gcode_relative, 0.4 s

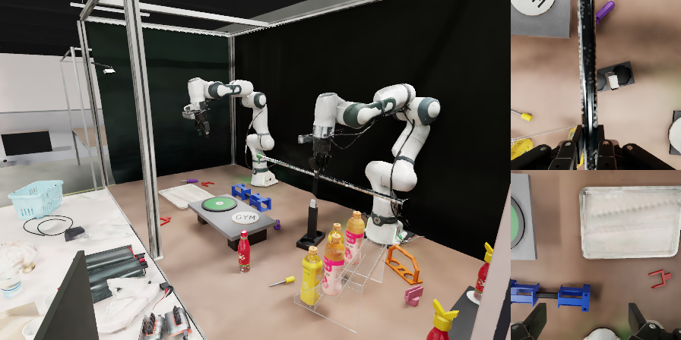R 502 -445 448, -15 -4 -99, 4 -100 3, 87. L 347 390 375, 0 -4 -100, -100 -9 0, 18. Camera 1284 1222 755, -56 -78 -28, -82 58 0

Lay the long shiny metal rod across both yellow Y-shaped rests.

T1 G91 G1 X0.0 Y0.0 Z0.0 A0.0 B0.0 C0.0 S87.3
T2 G91 G1 X27.3 Y37.3 Z-0.3 A0.1 B-0.1 C3.5 S0.3
